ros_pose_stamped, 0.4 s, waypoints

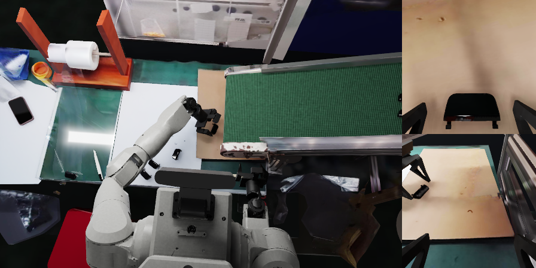R 355 -229 145, 92 4 -39, 3 -100 -4, 89. L 576 -57 30, -21 -63 -74, -95 31 0, 88. Camera 16 -10 1423, 35 1 -94, 8 -100 2
right_pose: {position: {x: 0.3548, y: -0.2285, z: 0.1451}, orientation: {x: -0.833, y: -0.003, z: -0.553, w: 0.024}}
right_gripper: {position: 0.0890}
left_pose: {position: {x: 0.5756, y: -0.0565, z: 0.0296}, orientation: {x: 0.547, y: -0.756, z: 0.209, w: 0.292}}
left_gripper: {position: 0.0882}

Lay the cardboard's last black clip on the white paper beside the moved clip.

right_pose: {position: {x: 0.3538, y: -0.2304, z: 0.1441}, orientation: {x: -0.833, y: -0.003, z: -0.553, w: 0.024}}
right_gripper: {position: 0.0889}
left_pose: {position: {x: 0.5743, y: -0.0571, z: 0.0223}, orientation: {x: 0.547, y: -0.757, z: 0.209, w: 0.290}}
left_gripper: {position: 0.0705}
